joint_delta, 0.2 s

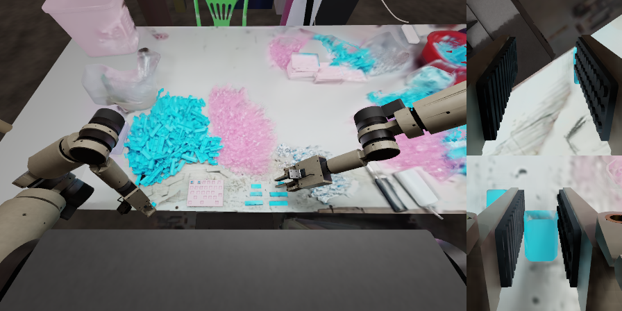R joints 13 74 121 100 -94 4 -9, 322 -168 55, 0 48 -88, 100 1 0, 17. L joints 20 77 -26 -104 103 -118 -48, 226 299 61, -25 5 -97, 58 81 -10, 30. Base. Head 0 66. Camera 172 2 640, 41 1 -91, 0 -100 -1

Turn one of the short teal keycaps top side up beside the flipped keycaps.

R500500500500500500500495 L485497514496505484461501
